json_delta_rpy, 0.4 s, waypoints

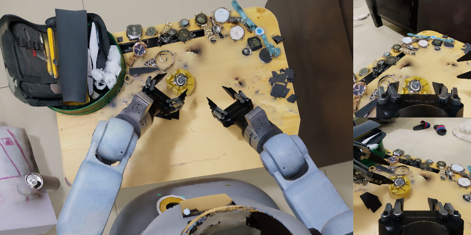R 383 -105 91, 68 34 -65, 45 -89 0, 50. L 431 -4 86, 52 -55 -65, -73 -69 -1, 70. Camera 121 43 1341, 17 -3 -99, -16 -99 0

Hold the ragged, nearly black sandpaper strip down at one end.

{"right": {"position": {"x": -0.1, "y": 0.1, "z": -0.1}, "rotation": {"roll": 0.0, "pitch": 0.0, "yaw": -0.1}, "grip": 0.49}, "left": {"position": {"x": -7.9, "y": 7.2, "z": 15.7}, "rotation": {"roll": -0.2, "pitch": -0.1, "yaw": 0.0}}}
